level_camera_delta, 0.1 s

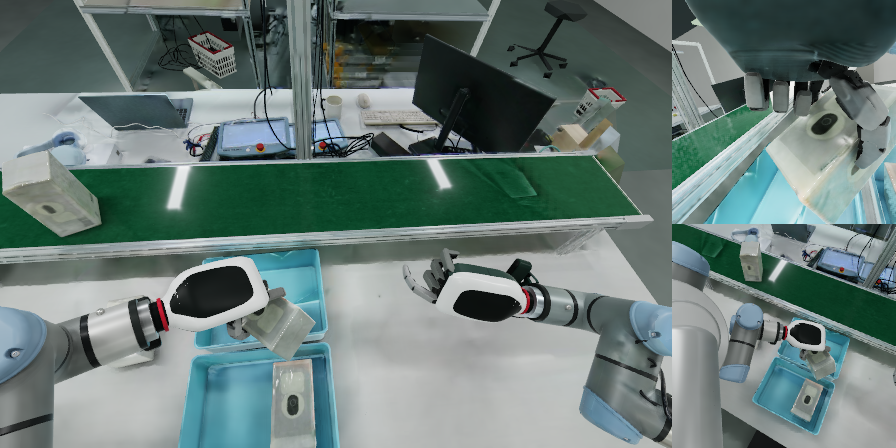R 244 601 281, -51 58 64, -77 -64 -4, 91, tips 38 56 200, 45 164 207, 32 113 125, 3 132 143, -23 143 118. L -127 613 187, 33 94 -5, 55 -15 82, 83, tips -27 67 201, -34 165 208, -19 114 125, -3 124 104, 16 127 84. Camera 825, 5 83 55, 100 -6 0

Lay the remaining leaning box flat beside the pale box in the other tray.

R500500500500500500504t500500500i500499500 L481489436513535515454t500499500i500500500l500500500
